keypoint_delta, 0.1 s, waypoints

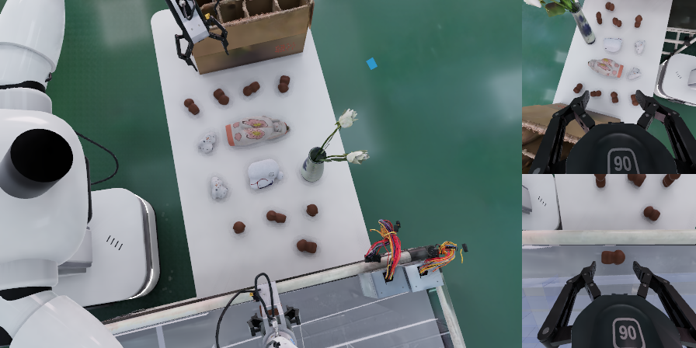R 29 1127 -105, -4 98 17, 97 0 23, 82. L -144 1046 601, 33 84 -43, -88 12 -46, 98. Camera 1333, 0 97 24, 100 0 0

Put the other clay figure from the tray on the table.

R500520500496500499504500501 L500500500500500499500500499
